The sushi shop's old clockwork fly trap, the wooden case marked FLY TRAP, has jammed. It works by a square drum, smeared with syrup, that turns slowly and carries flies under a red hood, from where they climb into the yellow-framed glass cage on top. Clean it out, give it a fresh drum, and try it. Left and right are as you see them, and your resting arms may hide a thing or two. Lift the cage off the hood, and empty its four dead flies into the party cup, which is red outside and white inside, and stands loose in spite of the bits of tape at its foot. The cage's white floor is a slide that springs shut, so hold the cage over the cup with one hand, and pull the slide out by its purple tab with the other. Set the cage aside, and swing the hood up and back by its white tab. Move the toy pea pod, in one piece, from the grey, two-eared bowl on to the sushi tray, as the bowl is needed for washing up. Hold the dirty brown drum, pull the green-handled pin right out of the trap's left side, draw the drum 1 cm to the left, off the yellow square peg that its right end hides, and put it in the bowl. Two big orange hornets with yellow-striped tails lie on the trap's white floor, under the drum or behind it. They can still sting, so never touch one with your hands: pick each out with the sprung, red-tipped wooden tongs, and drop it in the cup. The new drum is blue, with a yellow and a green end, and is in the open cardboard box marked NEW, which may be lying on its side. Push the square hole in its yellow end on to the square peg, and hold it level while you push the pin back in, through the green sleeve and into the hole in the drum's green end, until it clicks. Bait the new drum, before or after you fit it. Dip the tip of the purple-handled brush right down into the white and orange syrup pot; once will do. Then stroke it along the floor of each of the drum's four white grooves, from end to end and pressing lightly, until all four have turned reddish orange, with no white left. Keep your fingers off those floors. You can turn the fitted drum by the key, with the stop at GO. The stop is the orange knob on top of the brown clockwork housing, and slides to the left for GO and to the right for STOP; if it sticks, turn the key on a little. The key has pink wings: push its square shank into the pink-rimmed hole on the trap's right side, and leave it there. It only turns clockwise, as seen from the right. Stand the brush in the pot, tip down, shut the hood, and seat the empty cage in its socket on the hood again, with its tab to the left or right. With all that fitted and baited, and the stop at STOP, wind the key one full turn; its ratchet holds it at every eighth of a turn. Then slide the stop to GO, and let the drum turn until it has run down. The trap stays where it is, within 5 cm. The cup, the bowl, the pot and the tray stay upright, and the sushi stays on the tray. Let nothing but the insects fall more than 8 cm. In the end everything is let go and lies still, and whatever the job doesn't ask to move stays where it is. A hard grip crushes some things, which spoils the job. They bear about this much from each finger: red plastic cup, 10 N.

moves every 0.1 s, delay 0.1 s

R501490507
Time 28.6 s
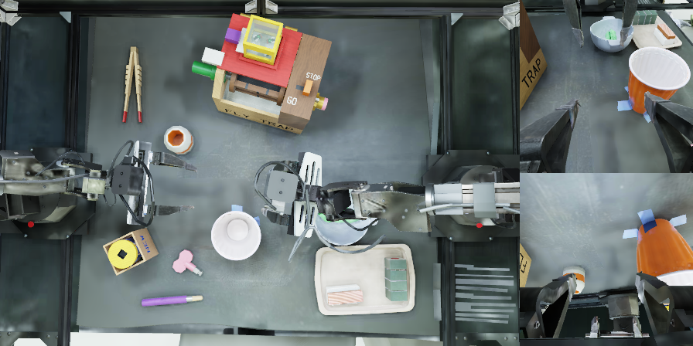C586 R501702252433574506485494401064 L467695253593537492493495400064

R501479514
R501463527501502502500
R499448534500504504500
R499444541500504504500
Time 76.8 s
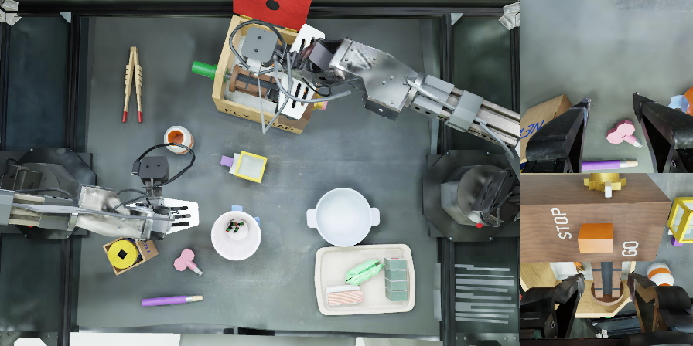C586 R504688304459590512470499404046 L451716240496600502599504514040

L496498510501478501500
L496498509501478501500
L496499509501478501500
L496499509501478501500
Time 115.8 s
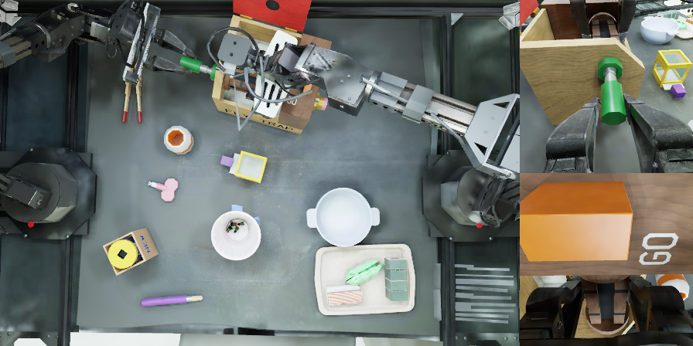C586 R494701307460591512470499405038 L465697315592527472471499404021

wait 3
R500490500 L500500500500500500524
R500480501 L500501500500500500524
R497470494 L488501503500500500518
R495464488 L476502506
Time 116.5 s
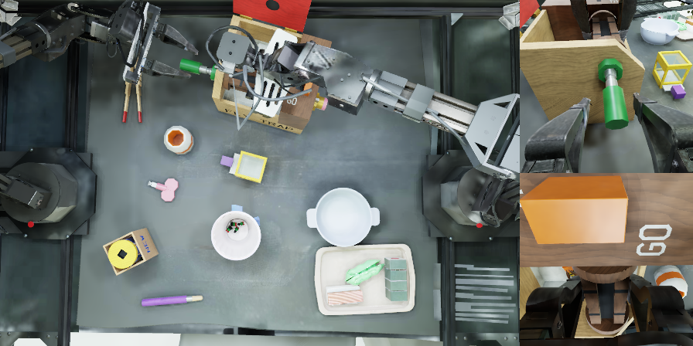C586 R494698307461592511470498405038 L465697315592526471471499404043

R492467474 L470505508501505502500
R489474463501499502490 L470508507503509503500
R489481463 L476509504503511503500
R489482462501498502490 L480510502504513503500
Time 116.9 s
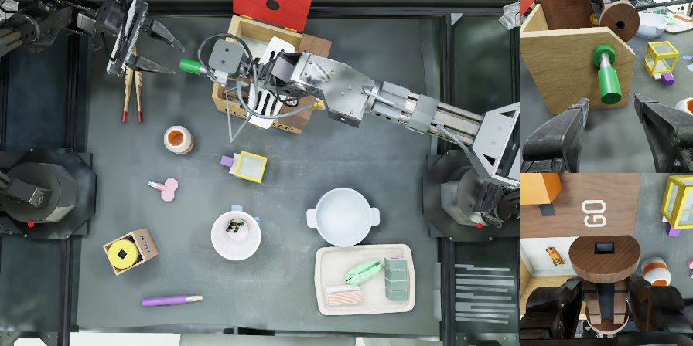C586 R491692297461592510469498405038 L456698317589528464463499407043

R490482463502499502490 L482510502505514503500
R491483465502499502490 L484509502504514503500
R502486465501499500490 L484509502504514503500
R514490466500499497490 L484509501504515503500
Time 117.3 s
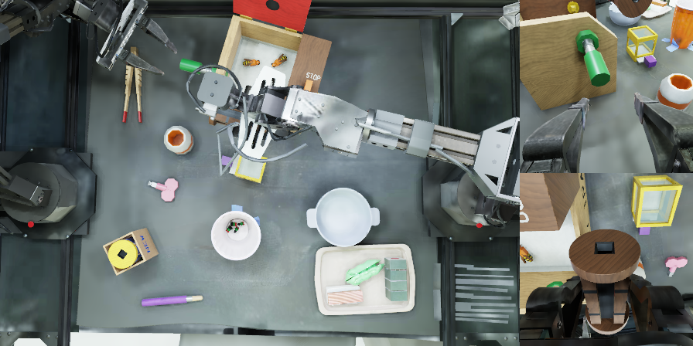C586 R488690286461592511470498405038 L452701317582532452449501414043

R521494468500500496490 L484509502504514503500
R529500471499499493490 L485509502504513503500
R534503473498499492490 L485509502504513503500
R538505475498499491490 L484509502504513503500
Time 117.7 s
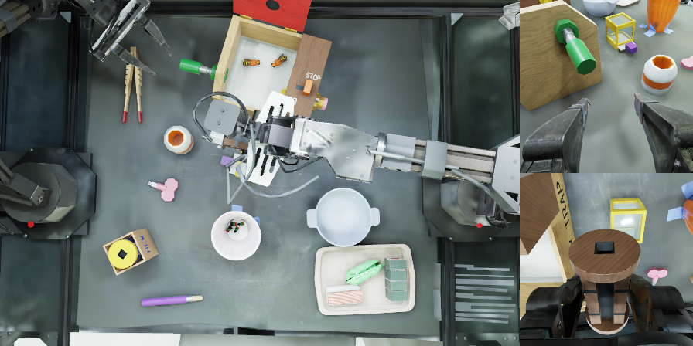C586 R494689275466594509470498405038 L448703317572536440435503424043

R529504482499500494490 L488507502503510502500
R529504481499500494490 L488507501503510502500
R533506480498500492490 L488507501504511502500
R538507476498499491490 L487508501504513502500
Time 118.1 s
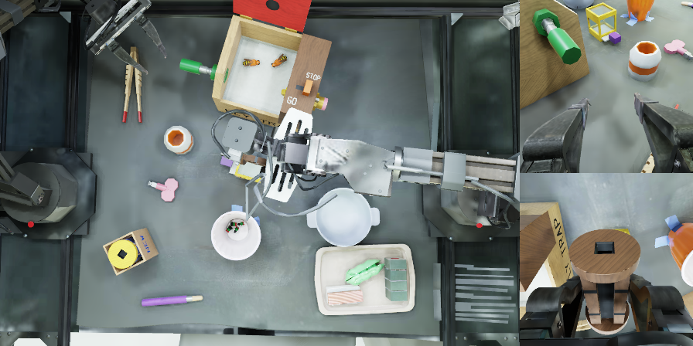C586 R504691268474596507469498405038 L444706318563539433426503433043

R529506482499499493490 L490506501503510502500
R530506481499499493490 L490506500503510502500
R533507480498500492490 L489507500504512502500
R538508476498500491490 L487508500504514502500
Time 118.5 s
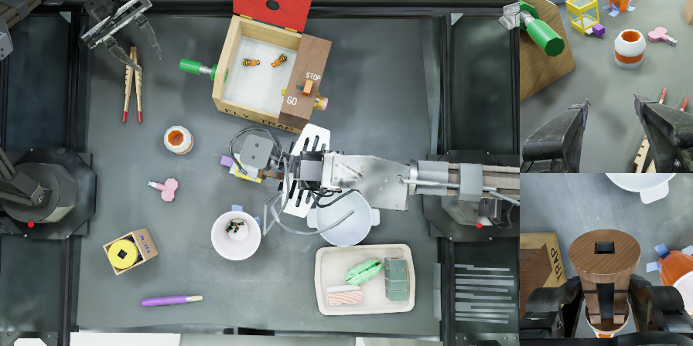C586 R515693260484599504469499405038 L440708318552543426417504444043

R530507481498499493490 L490506500503511502500
R530507481498499492490 L490506500503510502500
R533508480498500492490 L489506501504511502500
R538509477498500490490 L487507501504514502500
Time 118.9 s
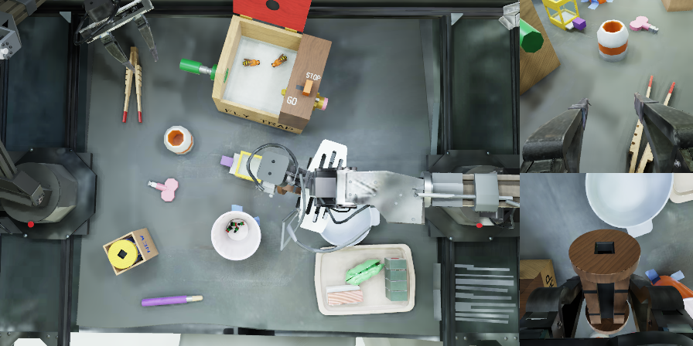C586 R523695254491600502469499405038 L437710318542545422411504454043

R530508482499499492490 L490505500503511502500
R531508482499499492490 L489505500503511502500
R533508481498499492490 L489506501504512503500
R535509479498499491490 L488507501504512503500
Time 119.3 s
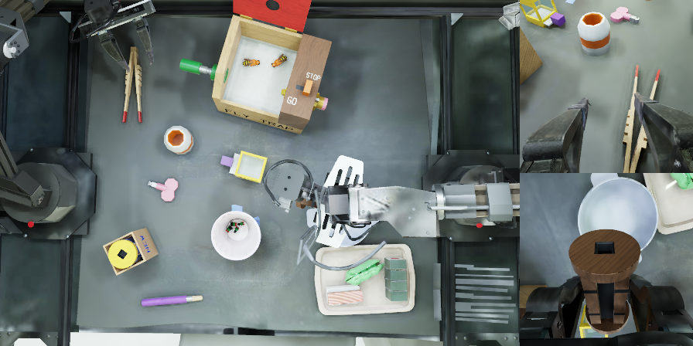C586 R534697246500600499469499405038 L433712319529549418405503469043

R531509482498499492490 L490506500503510502500
R524513488499500494490 L489505501503511502500
R519515492500500495490 L489505501503511502500
R514516495500500496490 L490505501503511502500
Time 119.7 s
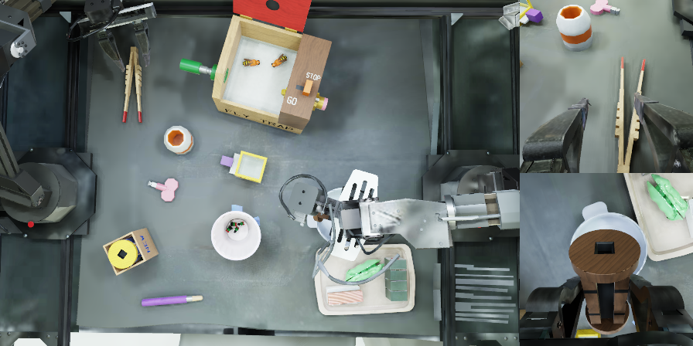C586 R541699241505600497469499405038 L430714319519552416402502479043

R512515495500499496490 L491505501503509502500
R510513497500499497490 L492504500502508502500
R509511498500499497490 L494502501502505501500
R508508499500500497490 L494502501502506501500
